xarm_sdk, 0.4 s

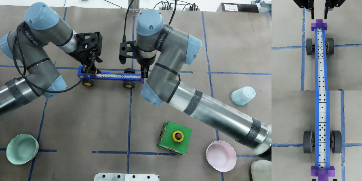R 544 -60 105, 0 0 -100, 100 -2 0, 30. L 547 135 139, 1 -35 -94, -100 1 -1, 49. Camera 195 -22 807, 35 0 -94, 2 -100 1
right.set_servo_cartesian([544.1, -59.8, 105.2, -179.7, 0.1, 88.7])
right.set_gripper_position(294)
left.set_servo_cartesian([546.9, 134.7, 138.7, -179.1, -20.5, -91.1])
left.set_gripper_position(477)

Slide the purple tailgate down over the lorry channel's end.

right.set_servo_cartesian([544.1, -59.7, 105.3, -179.7, 0.1, 88.7])
right.set_gripper_position(295)
left.set_servo_cartesian([545.6, 137.7, 162.8, -179.3, -20.3, -91.0])
left.set_gripper_position(470)
